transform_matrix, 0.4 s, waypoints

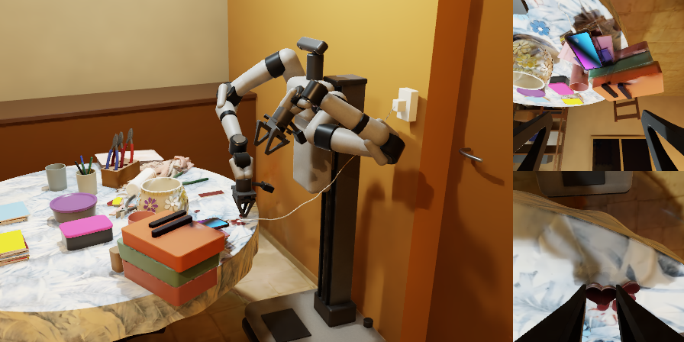R 281 73 29, 1 0 -100, 3 100 1, 28. L 277 262 333, 59 1 -81, -3 100 -1, 89. Camera 797 1715 816, -31 -89 -34, -95 33 0
right matrix: -1.000 0.027 0.014 0.281 0.027 1.000 0.005 0.073 -0.014 0.005 -1.000 0.029; gripper: 0.028
left matrix: -0.804 -0.032 0.593 0.277 -0.035 0.999 0.007 0.262 -0.593 -0.015 -0.805 0.333; gripper: 0.089

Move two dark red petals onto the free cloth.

right matrix: -1.000 0.020 0.012 0.301 0.020 1.000 0.009 -0.014 -0.012 0.009 -1.000 0.029; gripper: 0.024
